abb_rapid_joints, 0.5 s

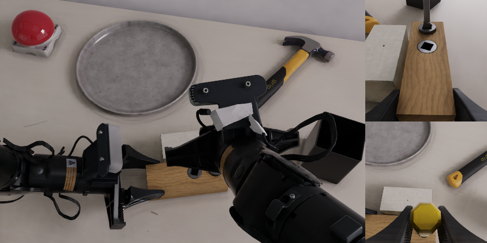R joints 37 93 -59 -39 26 54, 349 -59 175, 64 23 -73, 34 -94 0, 24. L joints -19 122 -39 60 -55 -15, 312 41 43, 30 -83 -48, -94 -35 1, 48. Camera 92 -52 632, 50 9 -86, 19 -98 0
T_ROB_R: MoveAbsJ [37.1,93.0,-59.0,-39.3,26.0,54.4], vmax, fine, tool0;
T_ROB_R: g_MoveTo 23.8;
T_ROB_L: MoveAbsJ [-18.8,121.9,-39.1,60.0,-55.1,-15.3], vmax, fine, tool0;
T_ROB_L: g_MoveTo 48.4;

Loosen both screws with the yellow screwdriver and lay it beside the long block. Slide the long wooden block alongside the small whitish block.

T_ROB_R: MoveAbsJ [23.1,92.3,-57.8,30.6,22.5,-40.5], vmax, fine, tool0;
T_ROB_R: g_MoveTo 0.0;
T_ROB_L: g_MoveTo 5.0;
